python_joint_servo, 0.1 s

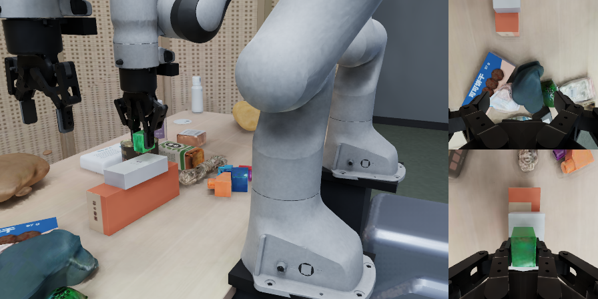R joints -4 21 56 -125 -25 134 117, 352 178 161, 1 -1 -100, -100 6 -1, 26. L joints 5 -30 22 -153 13 124 66, 333 420 257, 0 0 -100, -100 8 0, 85. Camera -192 812 424, 45 -83 -33, -88 -48 0
right.servo_j([-0.074, 0.360, 0.982, -2.174, -0.434, 2.334, 2.035])
right.gripper.move(0.026)
left.servo_j([0.086, -0.518, 0.383, -2.666, 0.224, 2.167, 1.156])
left.gripper.move(0.085)

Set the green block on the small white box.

right.servo_j([-0.039, 0.400, 0.945, -2.178, -0.472, 2.362, 2.064])
right.gripper.move(0.000)
